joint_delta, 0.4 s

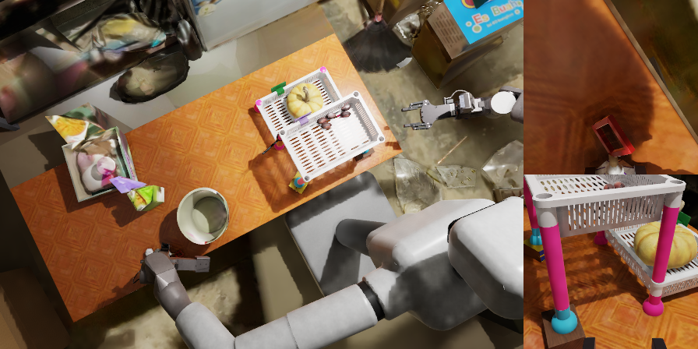R joints 55 84 -108 -95 59 -43 36, 322 -231 136, 36 89 -27, 93 -37 0, 43. L joints -52 85 90 -63 37 -37 -30, 291 675 18, 11 14 -98, -85 53 -1, 29. Camera 280 312 1258, 8 -4 -100, -46 -89 0

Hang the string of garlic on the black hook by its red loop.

R500500500500500500500501 L435580442473382398377471
